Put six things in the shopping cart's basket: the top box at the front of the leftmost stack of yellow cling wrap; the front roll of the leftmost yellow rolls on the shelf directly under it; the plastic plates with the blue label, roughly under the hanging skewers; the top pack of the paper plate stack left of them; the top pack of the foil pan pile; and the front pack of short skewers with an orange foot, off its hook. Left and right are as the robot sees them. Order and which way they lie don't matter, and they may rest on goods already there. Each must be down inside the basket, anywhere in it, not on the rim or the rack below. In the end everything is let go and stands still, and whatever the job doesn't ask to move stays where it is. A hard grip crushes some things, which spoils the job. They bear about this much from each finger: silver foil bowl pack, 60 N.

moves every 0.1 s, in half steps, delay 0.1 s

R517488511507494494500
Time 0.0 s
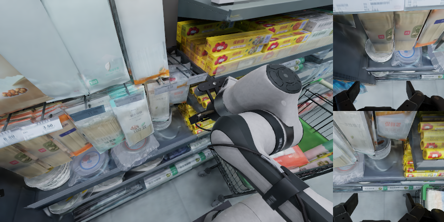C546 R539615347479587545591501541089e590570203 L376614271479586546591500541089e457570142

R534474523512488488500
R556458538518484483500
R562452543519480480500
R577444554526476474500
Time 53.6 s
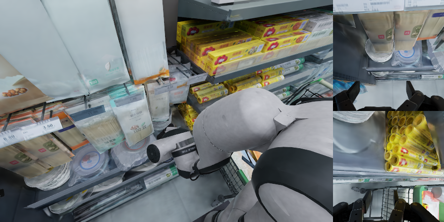C546 R525681358543567560565431531046e554543271 L376614271479586546591500541089e457570142

R372504460506472496500
R374502459506470496500
R373502456506468496500
R371500455509466495500
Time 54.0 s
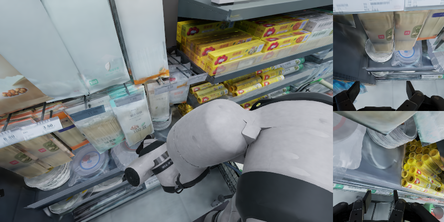C546 R498681348529564571555428542046e545544271 L376614271479586546591500541089e457570142

R373500456509464495500
R371502455510462496500
R372502458510462496500
R371502457510460496500
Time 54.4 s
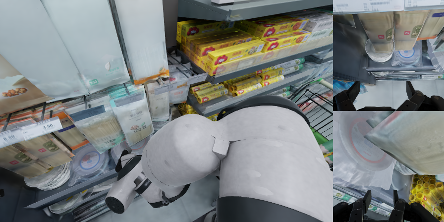C546 R472681339510558581539423550046e535547270 L376614271479586546591500541089e457570142

R369502456510458496500
R370502459513456495500
R372504458515456495500
R368508458517454496500e448530515
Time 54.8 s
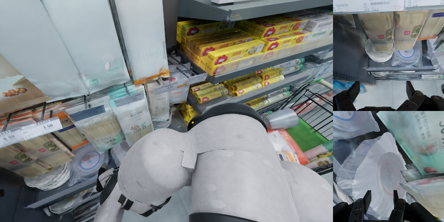C546 R444681329485550585519417552046e525551270 L376614271479586546591500541089e457570142

R368506458516450498500e452530517
R368506463516448498500
R367508460517446496500
R368508458519446497500
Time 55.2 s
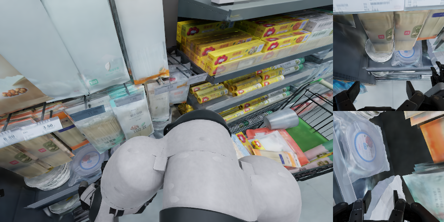C546 R417681319454540579498410544046e516557272 L376614271479586546591500541089e457570142

R370512459519446497500
R370510464519446497500
R369508461519444497500
R379508463516448498500
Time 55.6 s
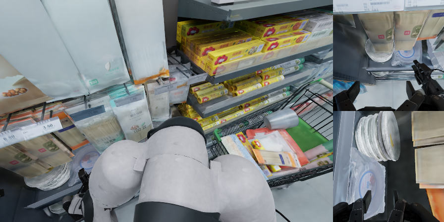C546 R390682310426531560481405526046e507565274 L376614271479586546591500541089e457570142

R393510466516454498500
R421508476512466498500
R444508483507476499500
R476506495503488499500
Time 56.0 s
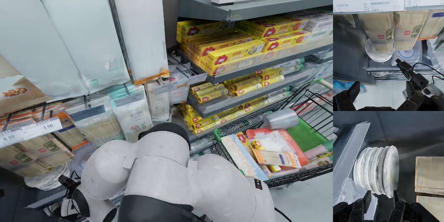C546 R373683304413527542475404512046e502572277 L376614271479586546591500541089e457570142

R492502499
R500504500
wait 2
R485506505
R472508510
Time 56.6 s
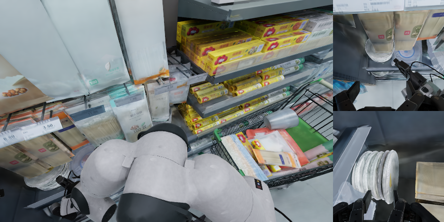C546 R372683304413527540475404511046e500574278 L376614271479586546591500541089e457570142

R455512514
R447514517
R450512516
R458514517
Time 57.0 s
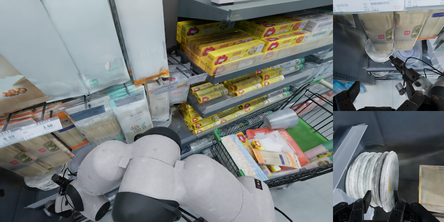C546 R362685307412527540475404511046e496580279 L376614271479586546591500541089e457570142

R467512517
R470510516
R481508509498502499460e487518490
R492504503498502499460e493506486
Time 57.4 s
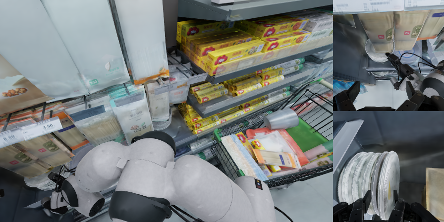C546 R357687310413528540475404512043e493585280 L376614271479586546591500541089e457570142

R499500497500500500460
R501498498500500500466
R504500506501500498475
R503502503501500498483
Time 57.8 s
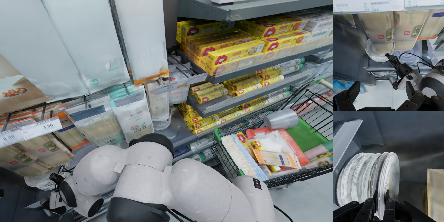C546 R357687310413528540475404512017e493585278 L376614271479586546591500541089e457570142

R510494496500500500483
R522486489500500500483
R528480485
R524476488
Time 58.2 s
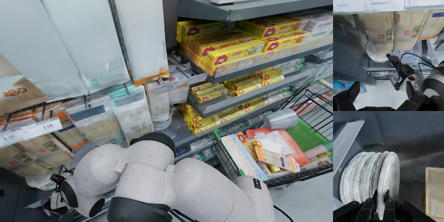C546 R360685308413528540474404512017e494583278 L376614271479586546591500541089e457570142

R511486494
R503496499
hold
hold
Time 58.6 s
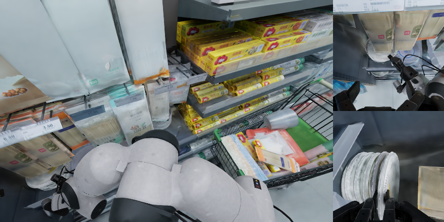C546 R361684308413528540475404512017e496579277 L376614271479586546591500541089e457570142

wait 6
R521498491500506500490
R539496484500510500490
R578488468501518498490
R601482460498524499490
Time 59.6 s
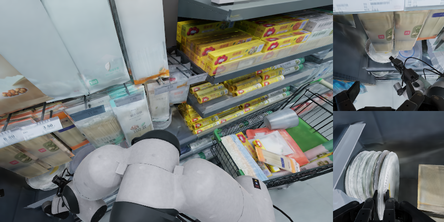C546 R368684305416528546475404514017e499575274 L376614271479586546591500541089e457570142

R626480452498530499490
R632480448498532499490
R635482452499534497490
R632478453499532497490
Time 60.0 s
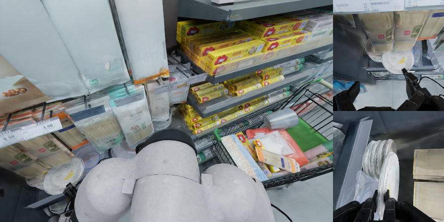C546 R394680295429531563478405522017e508563265 L376614271479586546591500541089e457570142

R634482464499536497490
R639488473498540495490
R640494491499544493490
R640496502496546494490
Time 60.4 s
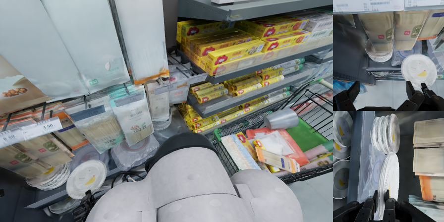C546 R422678289450534580482406529017e517555259 L376614271479586546591500541089e457570142

R640500523496550494490
R636504532495552491490
R631510545496552490490
R626514550496552490490
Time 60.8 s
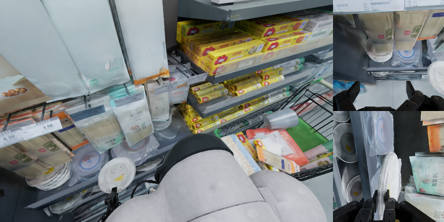C546 R451680295485539591489408538017e521552257 L376614271479586546591500541089e457570142

R626512556495552491490
R626512556495552491490
R625508554495552491490
R626506552497550492490
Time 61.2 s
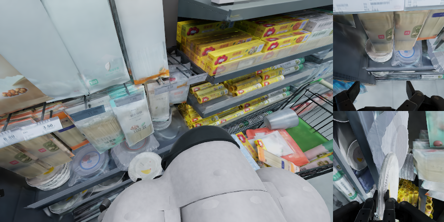C546 R477683307523542588499410543017e523552261 L376614271479586546591500541089e457570142

R627500548498548495490
R630496547498546495490
R631494545499544497490
R628492546499542497490
